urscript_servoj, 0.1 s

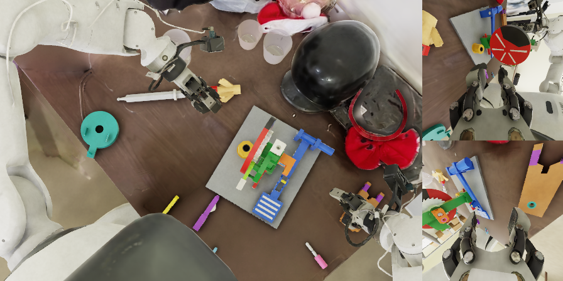R joints 13 -45 -37 -78 55 5 46, 456 -176 94, 2 55 -83, -2 -83 -55, 71. L joints -25 -41 64 -88 -74 -37 -38, 404 184 166, 9 -86 -50, -6 -51 86, 23. Camera 203 -3 1264, 13 12 -98, 69 -72 0
servoj([0.2285, -0.7923, -0.6468, -1.3684, 0.9514, 0.0957, 0.8113]) # right
rq_move(104) # right
servoj([-0.4332, -0.7171, 1.1235, -1.5353, -1.2865, -0.6449, -0.6571]) # left
rq_move(205) # left

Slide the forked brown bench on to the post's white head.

servoj([0.2752, -0.8504, -0.6883, -1.3748, 0.8745, 0.2060, 0.8025]) # right
rq_move(102) # right
servoj([-0.4327, -0.7177, 1.1230, -1.5347, -1.2869, -0.6452, -0.6580]) # left
